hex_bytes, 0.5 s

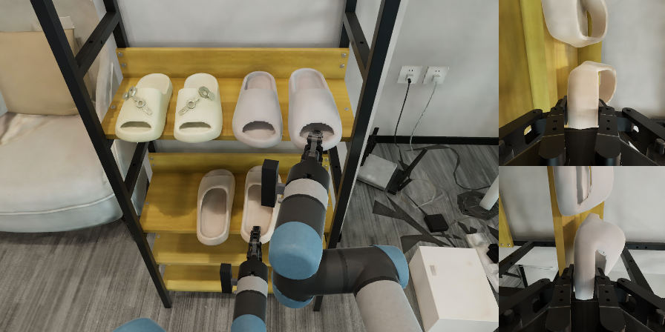R 128 517 557, 24 11 96, 0 -99 11, 21. L 10 883 576, 8 13 99, -1 -99 13, 28. Camera 1401, -1 72 69, 100 1 0

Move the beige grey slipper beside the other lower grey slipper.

81B7728D38148007FEFFF84576086C80B8197FFFF1
